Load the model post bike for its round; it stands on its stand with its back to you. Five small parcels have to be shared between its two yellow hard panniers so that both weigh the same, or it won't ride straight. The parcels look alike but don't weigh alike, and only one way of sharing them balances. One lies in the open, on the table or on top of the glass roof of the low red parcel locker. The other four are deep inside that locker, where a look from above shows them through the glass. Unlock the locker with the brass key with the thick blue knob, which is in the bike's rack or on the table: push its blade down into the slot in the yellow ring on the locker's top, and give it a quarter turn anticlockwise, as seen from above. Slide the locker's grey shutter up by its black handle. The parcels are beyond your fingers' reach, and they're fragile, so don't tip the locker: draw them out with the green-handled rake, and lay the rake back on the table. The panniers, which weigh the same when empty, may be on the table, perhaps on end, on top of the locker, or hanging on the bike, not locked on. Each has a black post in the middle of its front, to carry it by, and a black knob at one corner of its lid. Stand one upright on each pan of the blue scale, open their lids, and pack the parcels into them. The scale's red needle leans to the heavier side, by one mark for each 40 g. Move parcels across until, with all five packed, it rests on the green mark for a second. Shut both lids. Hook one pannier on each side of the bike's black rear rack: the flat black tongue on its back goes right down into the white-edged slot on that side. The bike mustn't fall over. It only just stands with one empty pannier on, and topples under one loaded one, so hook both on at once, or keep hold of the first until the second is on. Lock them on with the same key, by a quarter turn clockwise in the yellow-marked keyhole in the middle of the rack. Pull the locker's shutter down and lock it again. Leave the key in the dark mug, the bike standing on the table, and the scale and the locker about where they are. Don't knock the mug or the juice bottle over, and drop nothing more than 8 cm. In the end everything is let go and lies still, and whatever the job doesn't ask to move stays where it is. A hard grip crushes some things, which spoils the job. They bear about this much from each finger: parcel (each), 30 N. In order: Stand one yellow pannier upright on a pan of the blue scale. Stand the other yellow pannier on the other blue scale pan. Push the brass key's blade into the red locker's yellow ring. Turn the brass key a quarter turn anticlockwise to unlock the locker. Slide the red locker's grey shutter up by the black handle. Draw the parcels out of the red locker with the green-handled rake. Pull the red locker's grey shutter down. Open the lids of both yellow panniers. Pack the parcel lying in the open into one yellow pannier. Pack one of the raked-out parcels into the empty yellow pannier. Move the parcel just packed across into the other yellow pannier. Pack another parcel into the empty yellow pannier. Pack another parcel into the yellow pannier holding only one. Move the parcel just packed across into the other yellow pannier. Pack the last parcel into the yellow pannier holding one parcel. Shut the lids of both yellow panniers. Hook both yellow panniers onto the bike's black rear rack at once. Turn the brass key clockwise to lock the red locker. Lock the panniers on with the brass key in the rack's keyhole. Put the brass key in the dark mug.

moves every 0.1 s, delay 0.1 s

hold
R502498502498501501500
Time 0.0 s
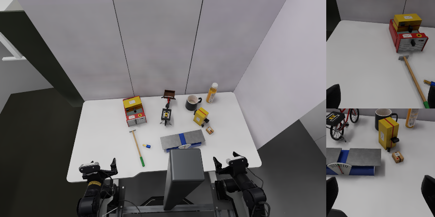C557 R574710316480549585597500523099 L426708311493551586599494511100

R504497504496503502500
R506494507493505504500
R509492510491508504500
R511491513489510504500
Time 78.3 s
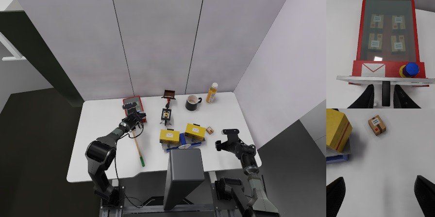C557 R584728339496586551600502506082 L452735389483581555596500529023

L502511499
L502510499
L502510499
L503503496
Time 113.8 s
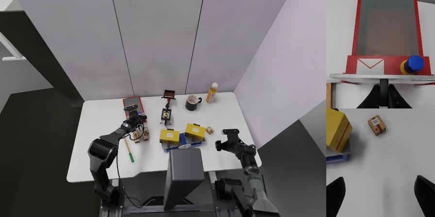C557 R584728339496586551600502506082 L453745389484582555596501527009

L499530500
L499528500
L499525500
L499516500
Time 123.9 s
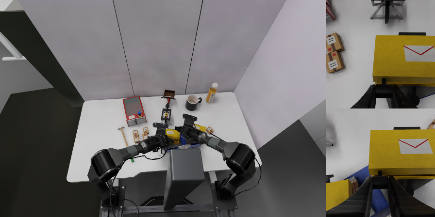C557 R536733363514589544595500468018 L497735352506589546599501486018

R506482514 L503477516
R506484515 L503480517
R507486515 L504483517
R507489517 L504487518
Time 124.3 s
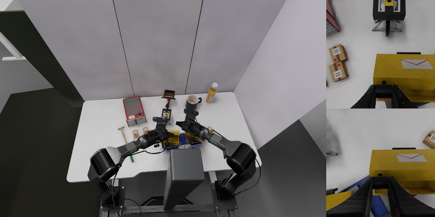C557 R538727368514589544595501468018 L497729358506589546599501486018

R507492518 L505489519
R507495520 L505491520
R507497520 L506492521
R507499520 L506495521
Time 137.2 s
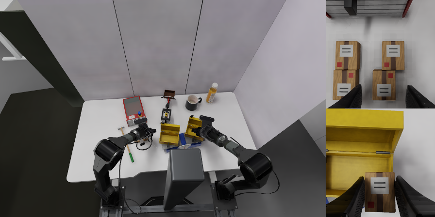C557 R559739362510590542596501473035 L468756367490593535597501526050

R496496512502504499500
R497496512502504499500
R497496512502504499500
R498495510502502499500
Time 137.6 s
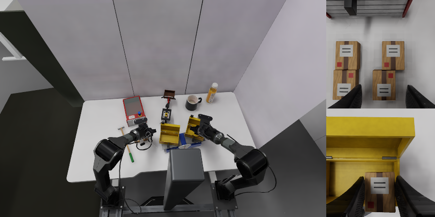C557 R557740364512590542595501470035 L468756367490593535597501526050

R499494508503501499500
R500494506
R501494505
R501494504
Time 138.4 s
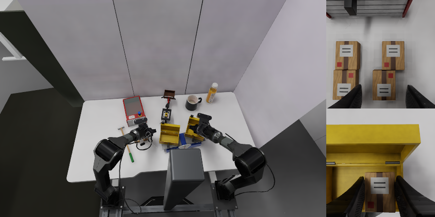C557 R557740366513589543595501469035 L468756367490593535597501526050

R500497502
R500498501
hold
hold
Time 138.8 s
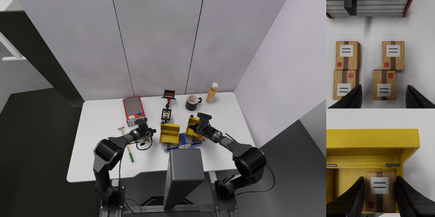C557 R557739366513589544595501469035 L468756367490593535597501526050

R500508500
R499517500501499501500
R500524499
R499529499
R499529499
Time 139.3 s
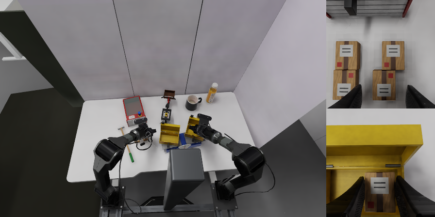C557 R557744366513588545595502469035 L468756367490593535597501526050

R499529499
R500521499
R500513498
R500508498
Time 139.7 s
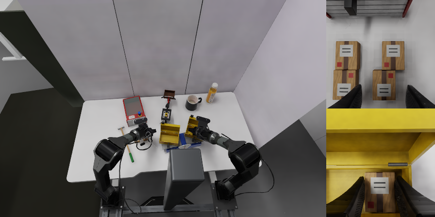C557 R557749367513588546595502469035 L468756367490593535597501526050

R500507497
R500507497498499500514
R501507497498499500505
R501506497
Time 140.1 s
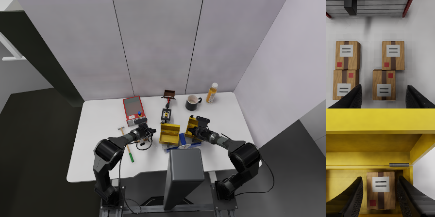C557 R556749367512588546595503470044 L468756367490593535597501526050

R502506496
R502505497
R501503498
hold
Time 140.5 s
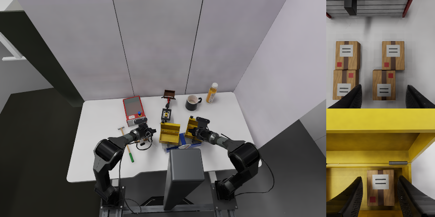C557 R557751366512589545595502470040 L468756367490593535597501526050

R500489500
R500477500
R500470500
R501467501
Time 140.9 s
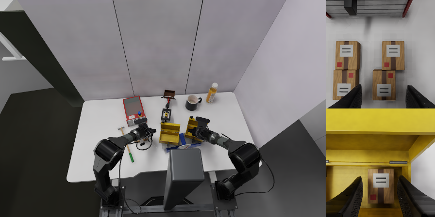C557 R556747366512589544596502471040 L468756367490593535597501526050

R501477500
R501486500
R500491500
R500492501
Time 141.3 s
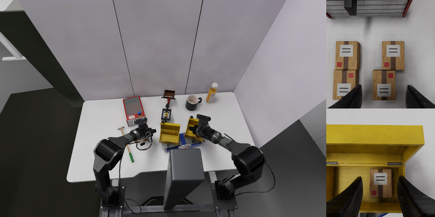C557 R556743366512589544596501471040 L468756367490593535597501526050

R500492501
R499493501
R500494501
R500496501
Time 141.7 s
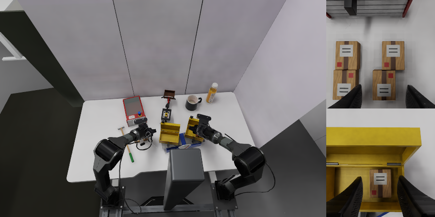C557 R557742366512589544596502471040 L468756367490593535597501526050

hold
hold
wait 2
L500508501
L500516503499499500500
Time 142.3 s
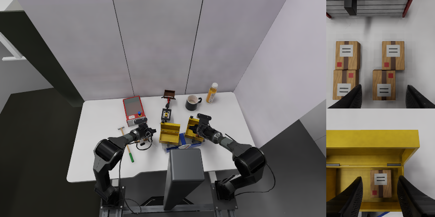C557 R556741366512589545595502470040 L468757367490593534597501526050

L500522504
L500523505
L500521505
L500519505
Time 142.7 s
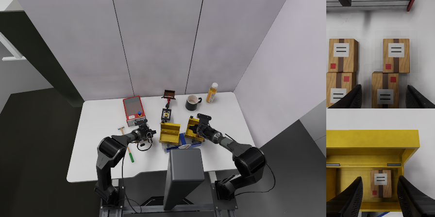C557 R556741366512589545595502470040 L468764367489594533597502526050

L501513504
L501507502
L501502501
hold
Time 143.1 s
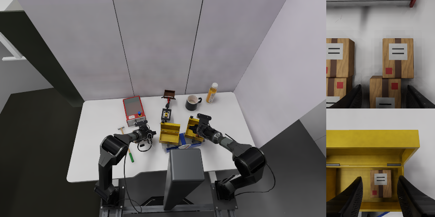C557 R556741366512589545595502470040 L467767368489594533597502526050

L501501501501499499495
L501500501501499499495
L501500501501499499494
L501500500500500500494
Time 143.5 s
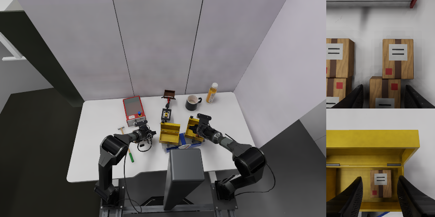C557 R556741366512589545595502470040 L468767368489593534596501527044

L500500500500500500494
L500500500500500500494
L500500500500500500494
L500500500500500500494
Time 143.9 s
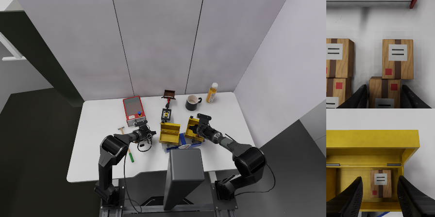C557 R556741366512589545595502470040 L468767368490593534596501527036

L500500500500500500494
L500500500500500500494
L500500500500500500495
L500500500500500500495
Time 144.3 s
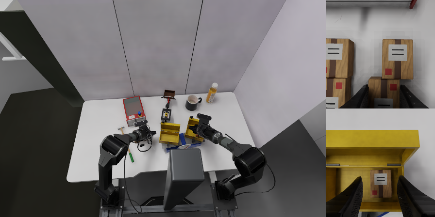C557 R556741366512589545595502470040 L468767368490593534596501527034

R508496491501497499500 L500488500500500500507
R517493482501493499500 L500475500
R526490473501490499500 L496468489500501500500
R529491469501489499500 L494464480501502500500
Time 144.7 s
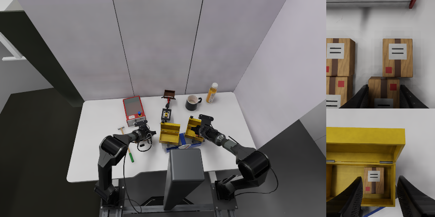C557 R562738362511588546597501475040 L467763367490594533596501527034

R525491471501489499500 L493467475501503500500
R523492473501489499500 L492476466500504500500
R522491474501489499500 L491481460499505500500
R523491473501488500500 L490484456499505500500
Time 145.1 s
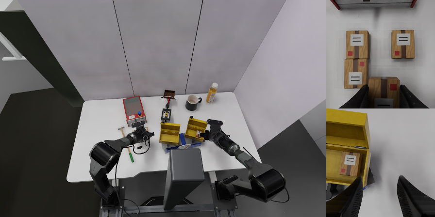C557 R571734353506587548599501486040 L465755358491593535597500523034

R516495480501491500500 L493487468500504500500
R515496481501491500500 L496486469500504500500
R517495480501492499500 L497484465500505500500
R520493477501490499500 L497482459500506500500
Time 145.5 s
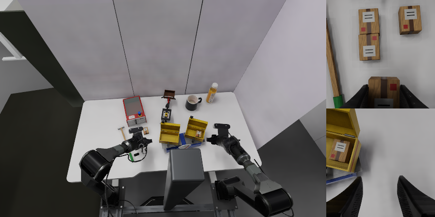C557 R578730347501586551600501495040 L463751347493593535598501517034

R514496481500493499500 L497487469500504500500
R509499485499494500500 L510484476500505500500
R508500487499495500500 L522479481500507499500
R510499487499495500500 L531474481500509499500
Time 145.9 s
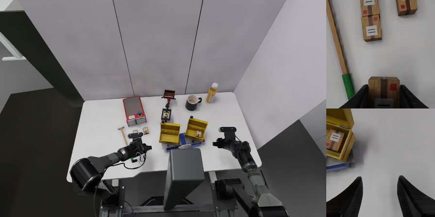C557 R582728342498585552600501502040 L465747338494594535599502510034

R506501490499496500500 L525477488501506498500
R502502494 L528478495501506499500
R499503497 L533477499501506499500
R499504498 L540475501500508499500
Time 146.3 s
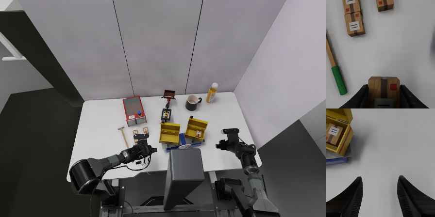C557 R584727340496585552600501506040 L474741336498593536600500504034

R499504498 L530483500499506500500
R499504499 L528487506499505500500
R499503499 L531488512500505501500
L538487517500505500500
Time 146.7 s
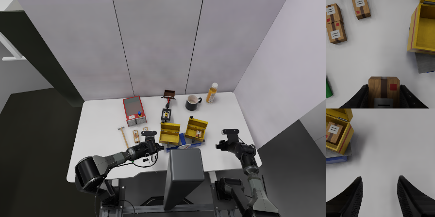C557 R584728339496586551600501506040 L484737339501593536600500498034

L530489512500505500500
L529491513499504500500
L532492515499504500500
L538492520500505500500
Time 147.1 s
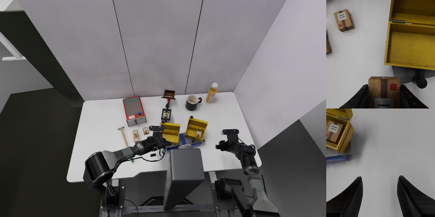C557 R584728339496586551600501506040 L495735345502593536600500494034

L528493515500504500500
L526496514500503500500
L525499514499503500500
L525500515
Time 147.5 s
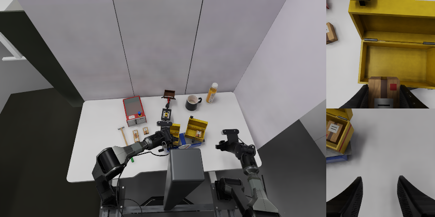C557 R584728339496586551600501506040 L504735350503593536599500490034

L522500513500503500500
L518498511
L511497507
L509497506
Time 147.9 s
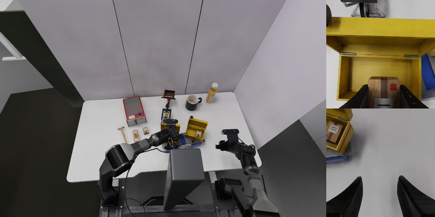C557 R584728339496586551600501506040 L510736354504593536599501487034

L508497505
L509497506
L509497505499501499500
L508498505
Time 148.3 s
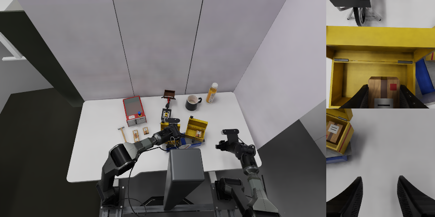C557 R584728339496586551600501506040 L512737356504593536599501487034

L508498505
L507497504500501500500
L505496503
L503495502
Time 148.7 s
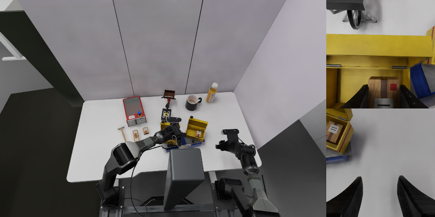C557 R584728339496586551600501506040 L514738357504593535599501486034

L502495501
L501495501
L501495501
L501495501
L501495500
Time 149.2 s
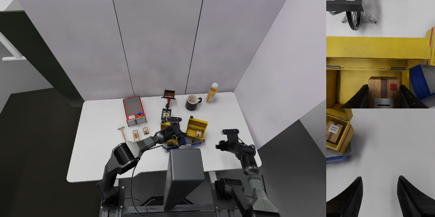C557 R584728339496586551600501506040 L514737358504593535599501486034

L501497500
L500498500
hold
hold
